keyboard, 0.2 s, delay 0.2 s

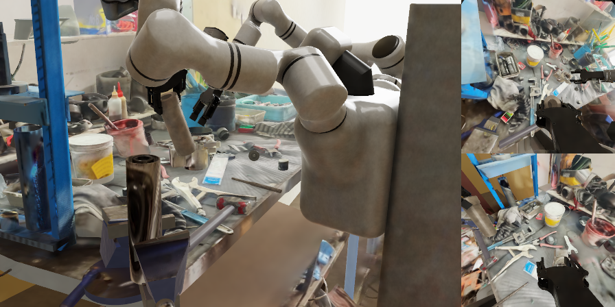R -82 280 1218, -51 83 -24, -39 2 92, 61. L -126 184 947, -8 87 49, 64 -33 69, 47. Camera 429, 0 30 96, 100 0 0

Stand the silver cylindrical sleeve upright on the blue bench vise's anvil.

R> a5 f3 w6 i1 e1 l2 L> a1 r1 s18 k1 j2 x44
